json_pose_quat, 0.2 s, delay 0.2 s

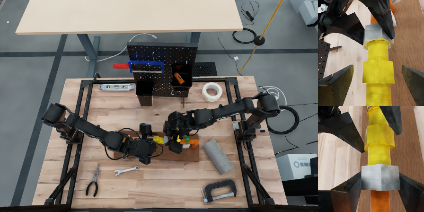R -51 -46 112, -21 59 -78, 95 -7 -31, 42. L -52 11 120, 36 -68 -63, -84 5 -53, 63. Camera -314 -31 1029, 45 2 -89, 0 -100 -3
{"right": {"position": [-0.051, -0.046, 0.112], "rotation": [0.312, -0.721, -0.608, -0.117], "gripper": 0.042}, "left": {"position": [-0.052, 0.011, 0.120], "rotation": [0.068, 0.546, -0.721, 0.422], "gripper": 0.063}}

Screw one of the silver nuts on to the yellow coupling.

{"right": {"gripper": 0.029}, "left": {"position": [-0.047, 0.029, 0.114], "rotation": [0.085, 0.558, -0.722, 0.399], "gripper": 0.064}}
